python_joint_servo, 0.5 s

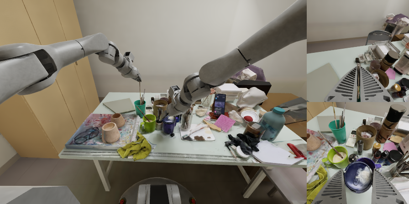R joints 42 -27 -148 -114 144 -1 -28, 354 -64 147, 54 19 -82, 34 -94 0, 83. L joints -4 33 78 -58 -93 48 8, 587 118 290, 69 -32 -65, -34 -94 10, 4. Base. Camera -237 25 593, 86 0 -50, 0 -100 -1
right.servo_j([0.728, -0.469, -2.587, -1.992, 2.509, -0.016, -0.483])
right.gripper.move(0.083)
left.servo_j([-0.062, 0.569, 1.358, -1.010, -1.631, 0.845, 0.139])
left.gripper.move(0.004)
base.move(0.000, 0.000, 0.000)

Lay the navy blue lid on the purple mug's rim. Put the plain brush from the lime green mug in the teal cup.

right.servo_j([0.683, -0.458, -2.611, -1.865, 2.446, -0.079, -0.370])
right.gripper.move(0.043)
left.servo_j([0.059, 0.569, 1.296, -1.022, -1.537, 0.792, 0.128])
left.gripper.move(0.000)
